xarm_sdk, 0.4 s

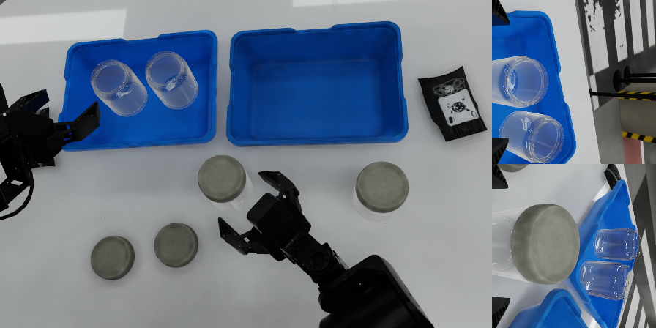R 345 -35 62, 58 67 -46, 76 -65 1, 100. L 499 233 166, 81 -22 -54, -26 -96 0, 100. Camera 148 -190 841, 30 17 -94, 3 -99 -16
right.set_servo_cartesian([344.7, -34.7, 61.7, 179.4, -62.9, 50.0])
right.set_gripper_position(850)
left.set_servo_cartesian([498.6, 232.7, 165.8, 179.6, -57.2, -14.9])
left.set_gripper_position(850)

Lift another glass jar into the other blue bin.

right.set_servo_cartesian([374.1, -1.5, 40.8, 180.0, -62.9, 49.5])
right.set_gripper_position(507)
left.set_servo_cartesian([498.6, 232.6, 165.6, 179.6, -57.3, -14.8])
